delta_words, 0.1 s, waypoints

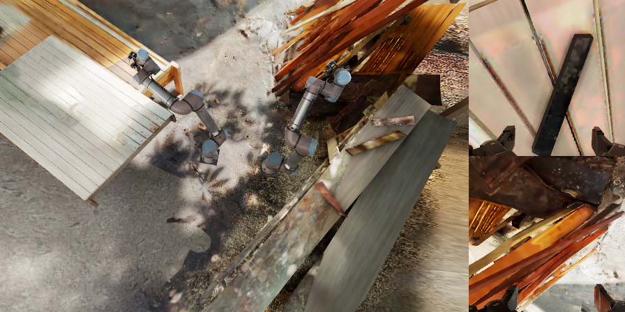R 811 1350 1189, 24 61 75, -91 42 -5, 88. L -669 1756 1471, -36 85 37, -83 -11 -55, 87. Camera 1822, 7 93 36, 100 -8 0

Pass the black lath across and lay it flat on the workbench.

R left 1 away 1 tipaway 0 close 1 L left 4 down 2 near 2 tipaway 0 open 1
